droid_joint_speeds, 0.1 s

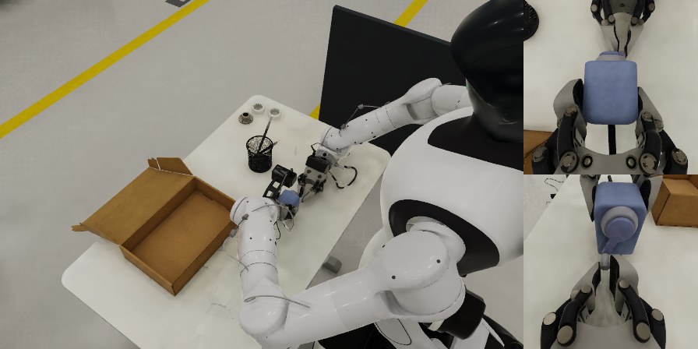R joints -47 -50 6 -64 -70 -41 -42, 380 -78 36, -1 97 -24, 100 1 0, 11. L joints 36 -54 -9 -86 41 -36 -23, 396 -9 69, 0 -74 -67, -100 0 0, 62. Camera 47 666 1126, 35 -54 -77, -84 -54 0

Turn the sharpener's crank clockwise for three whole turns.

[-0.06, 0.20, 0.01, -0.36, 0.13, 0.10, 0.20, 0.93, -0.01, 0.01, 0.00, 0.00, -0.01, 0.00, -0.02, 0.84]
